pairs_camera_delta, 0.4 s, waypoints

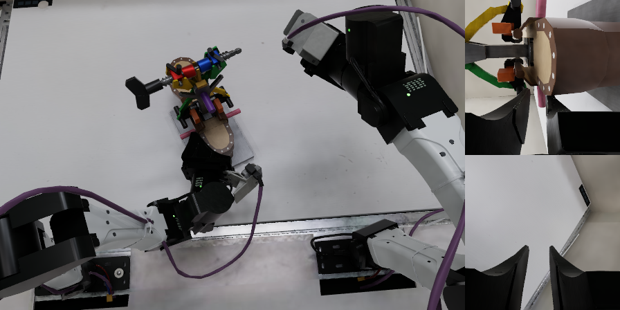R 192 -188 654, -19 -56 81, 49 -77 -41, 25. L -75 -31 755, 12 -85 51, 13 53 84, 20. Camera 804, -1 -33 -94

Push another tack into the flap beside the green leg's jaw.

R: position x=+0 y=+0 z=+0 rotation rx=+0.1 ry=+0.0 rz=+0.0 grip=+1 | L: position x=-13 y=+16 z=-4 rotation rx=-0.7 ry=-2.2 rz=-0.9 grip=-1
